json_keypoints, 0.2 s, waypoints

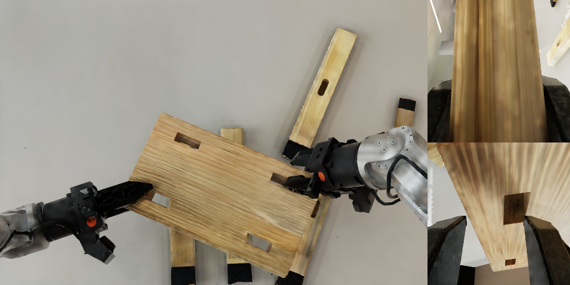R 272 -107 176, 13 54 -83, -88 45 16, 28. L 262 81 151, 28 -96 0, 0 0 -100, 26. Camera 91 0 948, 28 -1 -96, -4 -100 0
{"right": {"points": [256.2, -172.0, 275.5, 293.4, -117.6, 172.4, 251.2, -95.7, 180.0]}, "left": {"points": [228.8, 196.1, 151.6, 261.9, 80.8, 128.3, 261.8, 80.7, 174.3]}}

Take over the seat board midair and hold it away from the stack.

{"right": {"points": [254.3, -178.1, 281.8, 291.4, -125.0, 178.0, 249.7, -102.8, 185.4]}, "left": {"points": [229.3, 196.1, 152.5, 261.9, 80.6, 143.1, 261.7, 80.6, 163.1]}}
